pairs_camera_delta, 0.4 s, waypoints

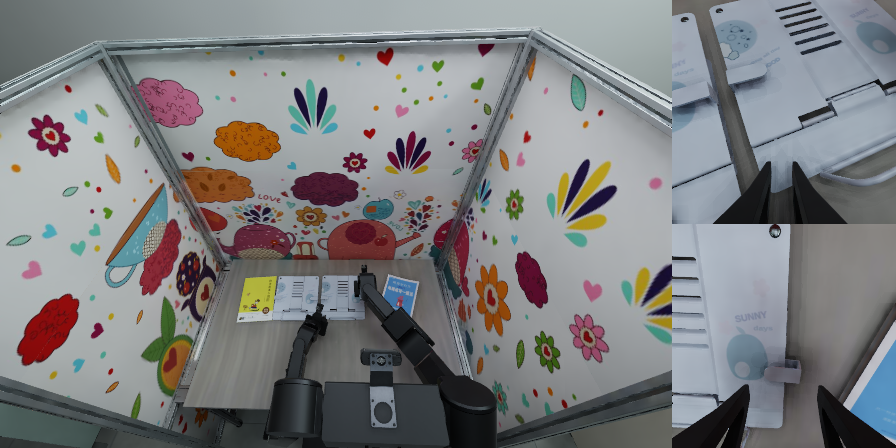R 134 330 1314, 3 56 83, 100 -3 -2, 52. L -61 430 1298, 32 -11 94, 92 28 -28, 15. Camera 1254, -3 -68 -73

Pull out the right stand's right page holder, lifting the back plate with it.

R: position x=+0 y=+27 z=+30 rotation rx=-0.5 ry=+1.6 rz=+0.8 grip=+1 | L: position x=-2 y=+8 z=+3 rotation rx=-1.4 ry=-0.2 rz=+0.2 grip=+1
